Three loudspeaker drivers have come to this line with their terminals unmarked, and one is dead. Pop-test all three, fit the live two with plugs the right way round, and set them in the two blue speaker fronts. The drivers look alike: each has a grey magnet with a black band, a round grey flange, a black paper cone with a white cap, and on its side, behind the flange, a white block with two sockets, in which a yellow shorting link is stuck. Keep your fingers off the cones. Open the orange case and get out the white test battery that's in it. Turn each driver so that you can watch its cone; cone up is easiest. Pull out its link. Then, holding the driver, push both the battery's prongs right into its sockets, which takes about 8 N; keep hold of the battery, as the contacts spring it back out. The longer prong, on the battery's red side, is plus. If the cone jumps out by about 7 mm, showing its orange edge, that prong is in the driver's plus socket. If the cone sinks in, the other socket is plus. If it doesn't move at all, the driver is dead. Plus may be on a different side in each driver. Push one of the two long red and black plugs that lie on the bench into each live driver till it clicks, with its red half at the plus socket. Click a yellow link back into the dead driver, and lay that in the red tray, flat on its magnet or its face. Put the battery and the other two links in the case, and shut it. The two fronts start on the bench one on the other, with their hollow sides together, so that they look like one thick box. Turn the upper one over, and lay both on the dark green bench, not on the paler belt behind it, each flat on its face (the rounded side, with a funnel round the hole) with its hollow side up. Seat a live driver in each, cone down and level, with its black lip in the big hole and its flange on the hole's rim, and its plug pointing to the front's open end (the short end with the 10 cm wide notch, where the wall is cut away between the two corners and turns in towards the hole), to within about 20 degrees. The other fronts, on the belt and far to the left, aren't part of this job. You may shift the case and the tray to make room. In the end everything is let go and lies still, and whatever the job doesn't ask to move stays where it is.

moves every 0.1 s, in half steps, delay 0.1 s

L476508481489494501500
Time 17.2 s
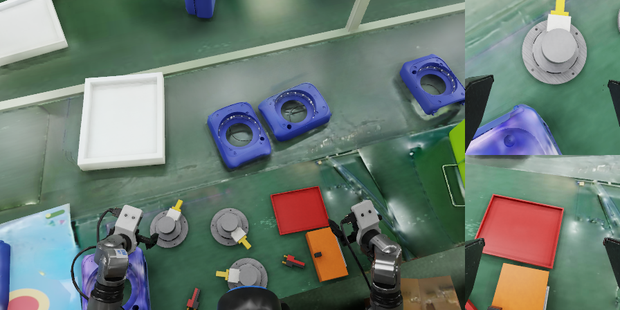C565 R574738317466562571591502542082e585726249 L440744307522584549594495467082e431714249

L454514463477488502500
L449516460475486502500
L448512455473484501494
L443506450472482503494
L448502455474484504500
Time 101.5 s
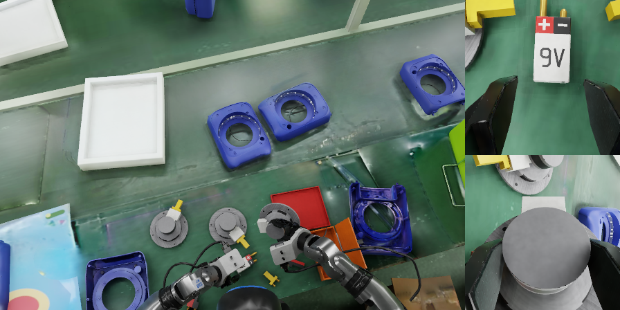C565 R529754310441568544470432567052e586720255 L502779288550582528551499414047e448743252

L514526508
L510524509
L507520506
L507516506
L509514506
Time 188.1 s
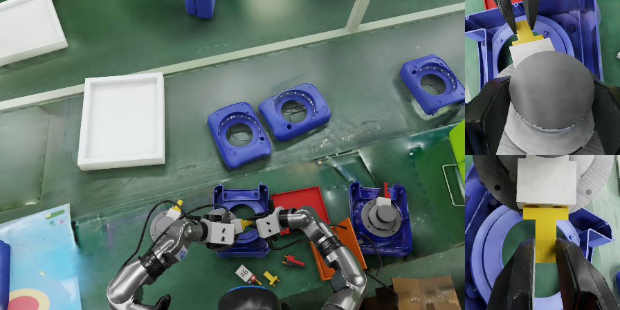C565 R511760316418557505475456586013e569726273 L497752308559578517491528405052e440715266

R569542520492522477490 L465514501491490510490
R569540522492522477490 L465514501491490510490
R567540522492522477490 L465514501493488511490
R567540522492522477490 L465514501493488511490
R567540520492522477490 L465514501493488511490
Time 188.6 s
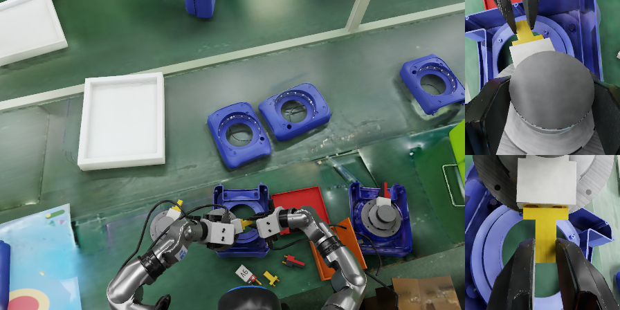C565 R511760316418557506475456586013e569726273 L497752308560578517490528405052e440715266

R567540522492522477490 L465512501491490510490
R567540522492522477490 L465512501491488510490
R567540522492522477490 L465512501493488511490
R500500500500500500490 L500500500500500500490
hold
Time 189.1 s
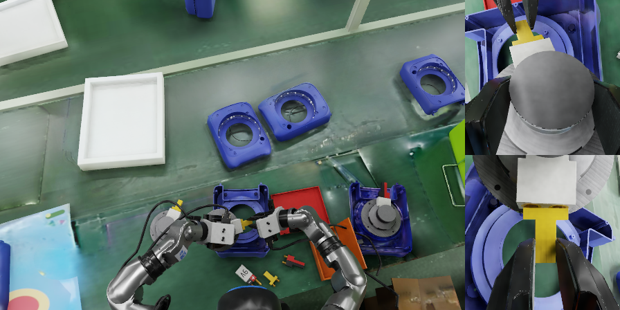C565 R511760316418557505475456586013e569726273 L497752308559579517491528404052e440715266

R506502502 L496500501
R493492496
R491492496
R493492496 L498504501
R493492496 L496504501
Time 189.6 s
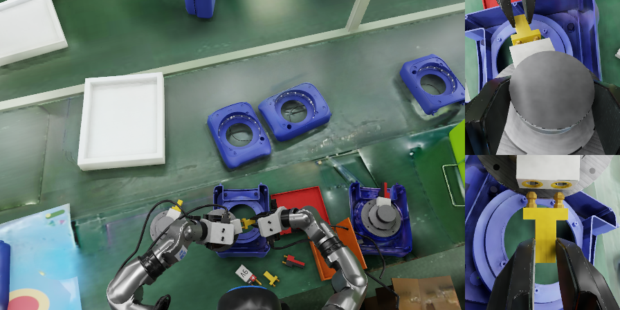C565 R513762317420559507477457587013e570726273 L497752308559579517490528404052e440715266

R493494496 L496504501
R494496498 L498504501
R496498499
hold
hold
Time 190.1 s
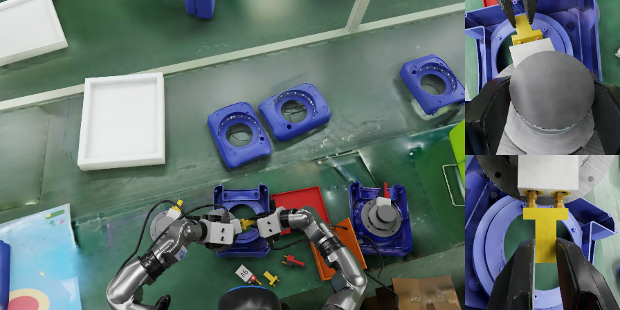C565 R512761317419558507476457587013e570726273 L496752308559579517491527404052e440715266

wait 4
R523506508496510499490
R543512516492518500490
R556512517485530500490
R557510511481538501490
R553504504479542501490
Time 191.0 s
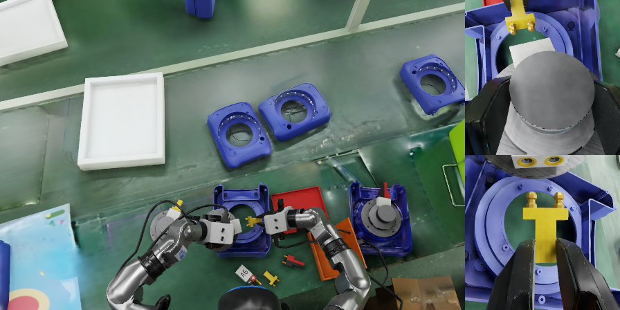C565 R520763319421559514490464593013e573725270 L496752308559579517491527404052e440715266

R550500499479542501490
R553500495479542501490
R556500492479542501490
R559498489481542501490
R561496487481542501490
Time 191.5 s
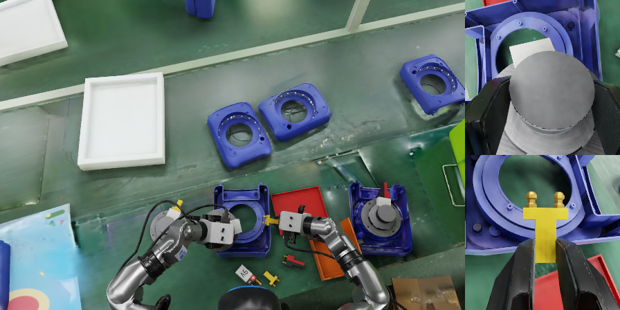C565 R531763318427562528517477596013e580723263 L496752308559579517491527404052e440715266

R562496483479542501490
R562496483479542501490
R563498481481542501490
R563500479481542501490
R563500479481542501490
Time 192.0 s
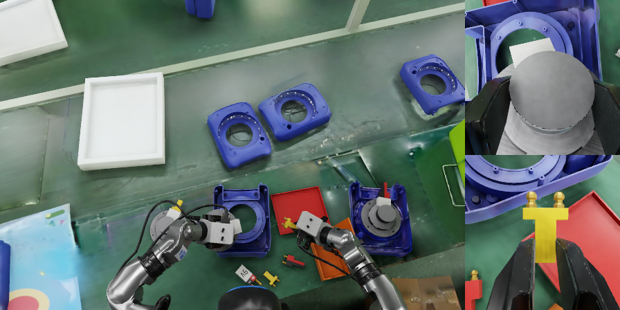C565 R547763313438568540550493587013e587716254 L496752308559579517491527404052e440715266

R561500481479542501490
R559504480480542499490
R557506480480542499490
R555510479480542499490
R553512479480542499490
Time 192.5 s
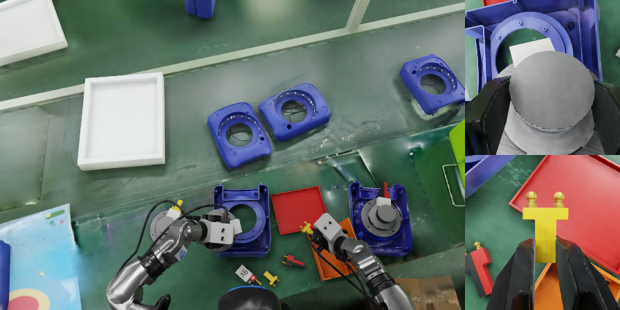C565 R558764310450573546572505569013e590710249 L496752308559579517491527404052e440715266

R549516480480542499490
R544520481480542499490
R528514487486528498490
R526518488485526496490
R526522488483528495490
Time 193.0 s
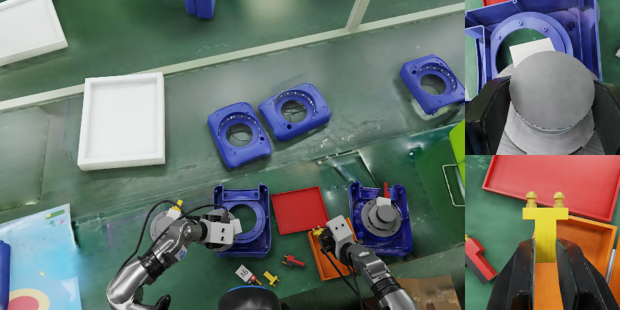C565 R565767307463579549588513546013e590708247 L496752308559579517491527404052e440715266

R524522488485526496490
R520524487486522496490
R517524490491516496490
R515524491490514497490
R517524492491514496490
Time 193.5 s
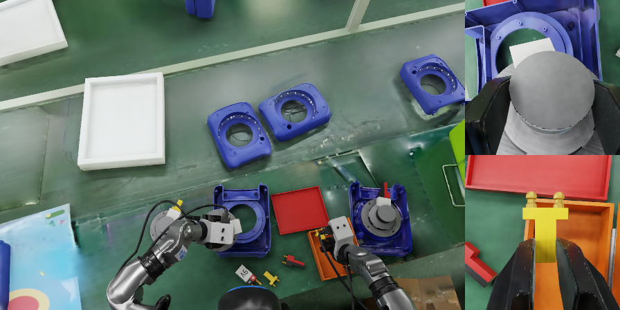C565 R567771306470583548594517530013e590710247 L496752308559579517491527404052e440715266

R517524492489514495490
R515522490491512496490
R513516489493508496490
R513510491495504497490
R513508491
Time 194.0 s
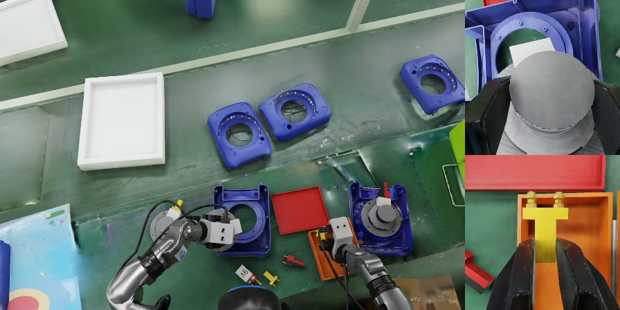C565 R568773306474584547596517523013e589712248 L496752308559579517491527404052e440715266

R511508490
R508506492
R508506494
R507504496
R507502498
